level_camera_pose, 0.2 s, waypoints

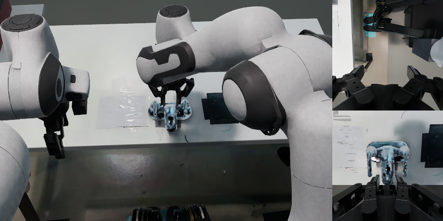R 13 944 859, -1 100 1, 100 1 3, 32. L -236 765 577, 2 100 0, 9 0 -100, 85. Camera 1066, 0 76 65, 100 0 0
R503736465499600501600501503032 L441691394502600500509500400085

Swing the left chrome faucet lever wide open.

R494738466500600500600500500032
